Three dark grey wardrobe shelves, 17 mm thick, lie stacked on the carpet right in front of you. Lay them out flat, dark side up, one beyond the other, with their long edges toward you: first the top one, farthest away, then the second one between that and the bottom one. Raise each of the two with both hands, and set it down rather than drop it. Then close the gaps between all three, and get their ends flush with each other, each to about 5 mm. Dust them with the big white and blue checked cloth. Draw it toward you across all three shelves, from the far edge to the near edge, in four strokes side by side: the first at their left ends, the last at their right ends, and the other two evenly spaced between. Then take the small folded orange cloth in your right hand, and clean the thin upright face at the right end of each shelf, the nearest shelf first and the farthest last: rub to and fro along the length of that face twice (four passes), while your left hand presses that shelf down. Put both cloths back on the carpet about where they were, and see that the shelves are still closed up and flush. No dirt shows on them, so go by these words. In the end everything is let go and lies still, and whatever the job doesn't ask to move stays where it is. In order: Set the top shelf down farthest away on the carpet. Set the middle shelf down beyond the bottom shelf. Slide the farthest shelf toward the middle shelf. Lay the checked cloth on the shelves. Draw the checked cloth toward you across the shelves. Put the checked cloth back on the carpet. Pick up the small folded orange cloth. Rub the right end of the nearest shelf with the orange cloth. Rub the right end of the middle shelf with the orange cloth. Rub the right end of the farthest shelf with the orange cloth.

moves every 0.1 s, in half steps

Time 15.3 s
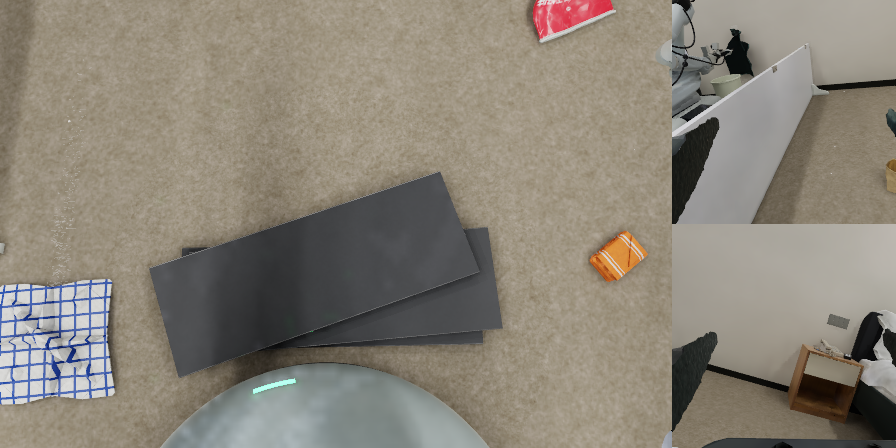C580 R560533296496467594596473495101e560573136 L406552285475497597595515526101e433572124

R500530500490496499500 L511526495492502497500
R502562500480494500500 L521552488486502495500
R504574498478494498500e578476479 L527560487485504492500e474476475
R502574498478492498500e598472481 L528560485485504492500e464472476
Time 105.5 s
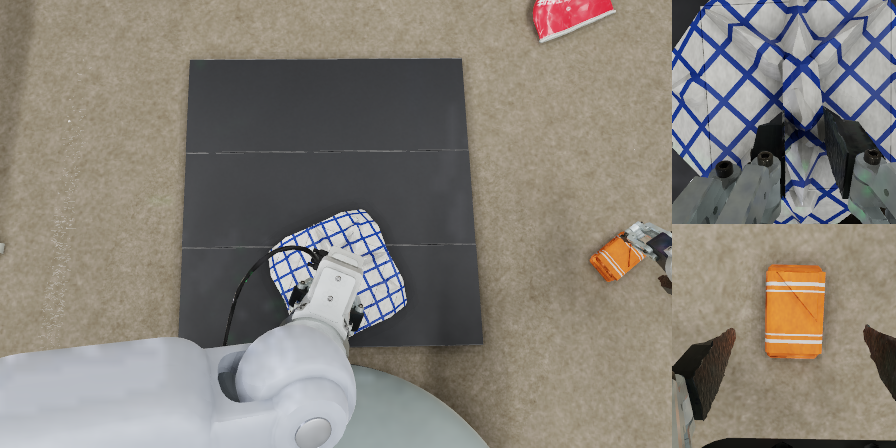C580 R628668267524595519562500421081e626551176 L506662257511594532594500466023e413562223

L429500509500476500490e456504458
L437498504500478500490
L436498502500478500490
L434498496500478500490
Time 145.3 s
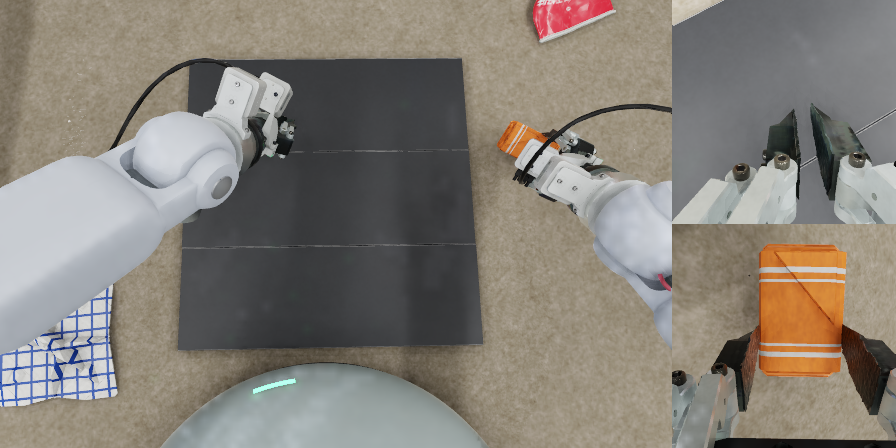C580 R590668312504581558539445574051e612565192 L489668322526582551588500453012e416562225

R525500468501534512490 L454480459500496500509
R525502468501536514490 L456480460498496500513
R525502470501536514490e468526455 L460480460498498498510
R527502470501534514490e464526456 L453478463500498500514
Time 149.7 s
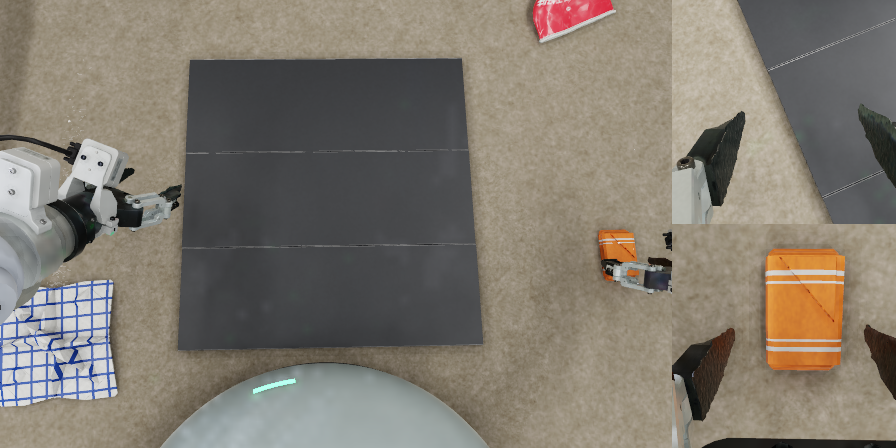C580 R629677267498595531600501502084e574585174 L444651292519583552594500465073e377542196

R507422495510498499513
R507414489516500500509
R506418482518500500511e472498455
R504424482518500500507e470498461
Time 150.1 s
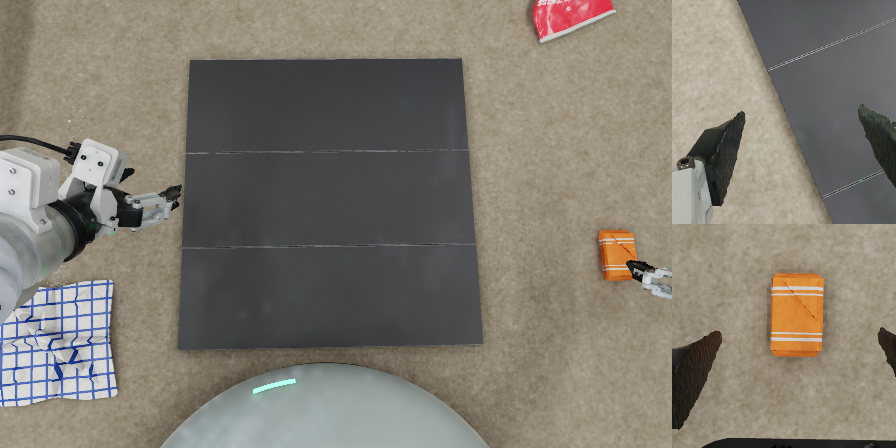C580 R629663265498592540600501503096e572584167 L444651292519583552594500465073e377542196

R505456488510502499500
R505486492
hold
R500502496
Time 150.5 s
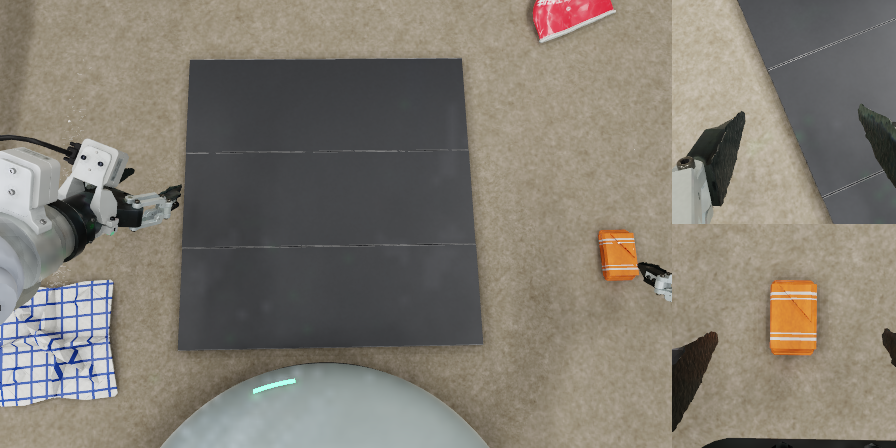C580 R629657265498590544600501503100e570584164 L444651292519583552594500465073e377542196

R500502496
hold
hold
hold
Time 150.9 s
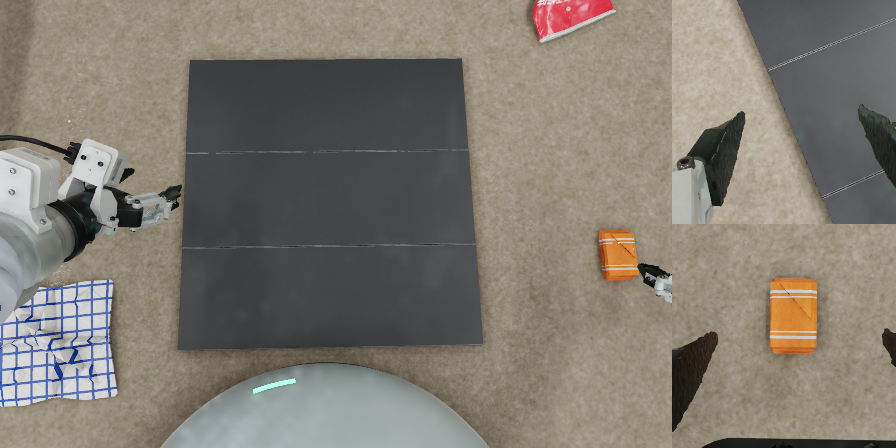C580 R629657264498590544600501503100e570584164 L444651292519583552594500465073e377542196

hold
hold
hold
hold
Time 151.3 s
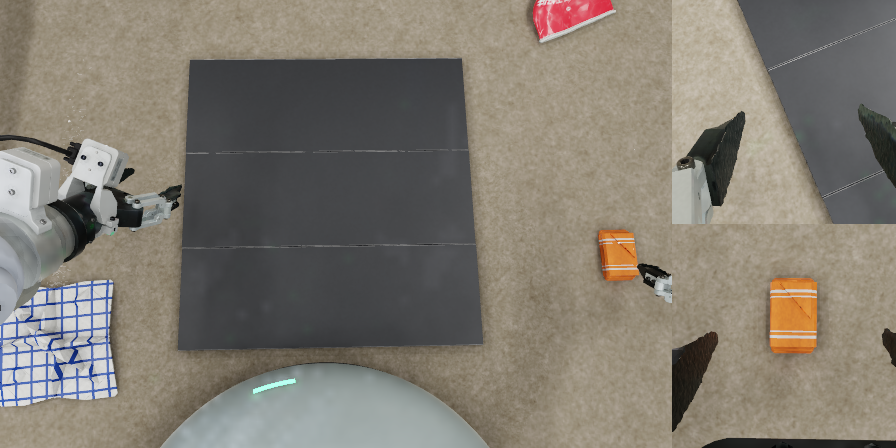C580 R629657264498590544600501503100e570584164 L444651292519583552594500465073e377542196

hold
hold
hold
hold
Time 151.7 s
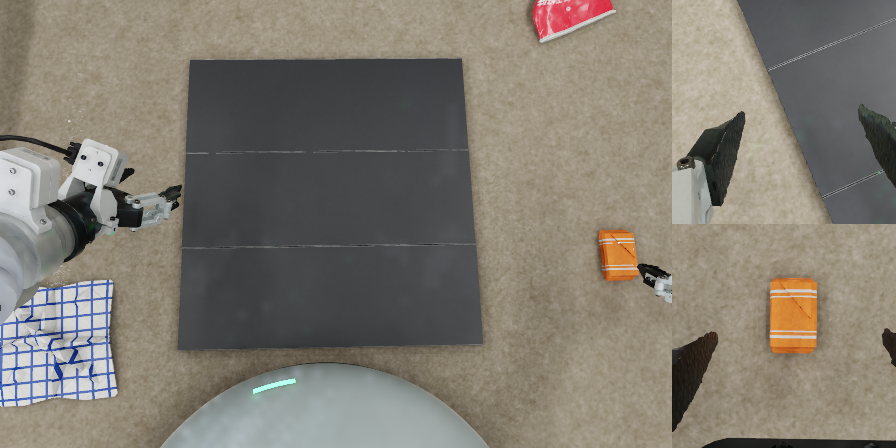C580 R629657264498590544600501503100e570584164 L444651292519583552594500465073e377542196

done
